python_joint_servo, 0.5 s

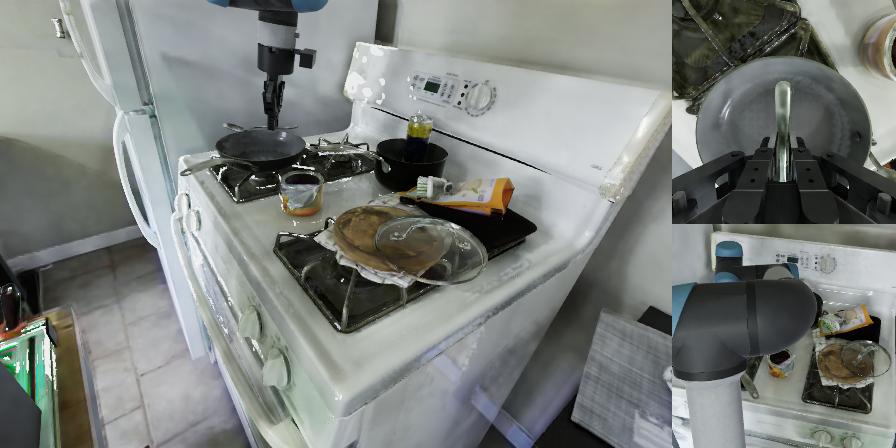R joints -162 -61 86 -111 -85 53, 561 351 133, -9 7 -99, -58 -82 0, 9. Camera 256 -346 350, 49 68 -54, 83 -55 5
arm.servo_j([-2.822, -1.073, 1.508, -1.946, -1.478, 0.932])
arm.gripper.move(0.009)

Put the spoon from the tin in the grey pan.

arm.servo_j([-2.819, -1.056, 1.521, -1.971, -1.477, 0.933])
arm.gripper.move(0.000)
